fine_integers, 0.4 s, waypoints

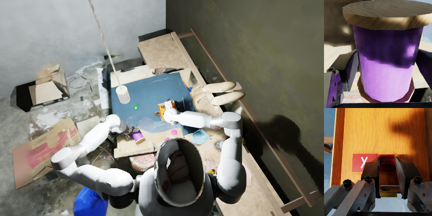R 594 -10 80, 53 2 -85, 17 -98 8, 21. L 428 231 40, 5 -43 -90, 43 -81 41, 66. Camera -86 40 1342, 50 0 -87, -3 -100 -2
59375,-960,8046,29746,2936,8540,2108,42815,23117,4020,26278,6121,-680,6615

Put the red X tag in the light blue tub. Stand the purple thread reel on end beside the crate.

59443,-994,11075,29737,2959,8693,0,43123,22472,6530,26237,5579,-71,2512
